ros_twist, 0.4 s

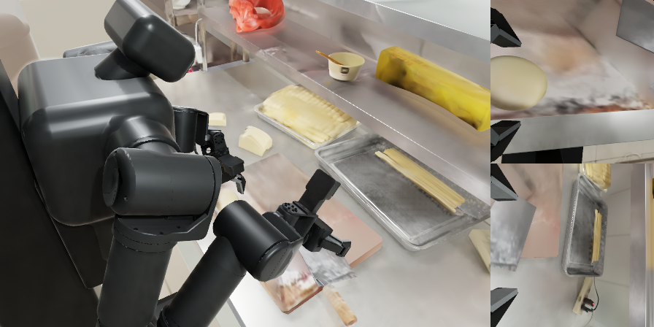R 356 -216 192, 79 15 -59, 17 -99 -1, 107. L 247 105 48, 3 -34 -94, -100 -9 0, 98. Camera -68 -596 818, 37 68 -63, 88 -47 0

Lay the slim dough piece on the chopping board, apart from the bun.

right_twist: {linear: {x: 0.000, y: 0.000, z: 0.000}, angular: {x: 0.00, y: 0.00, z: 0.00}}
right_gripper: {position: 0.107}
left_twist: {linear: {x: 0.009, y: 0.045, z: 0.080}, angular: {x: -0.01, y: 0.01, z: 0.05}}
left_gripper: {position: 0.085}
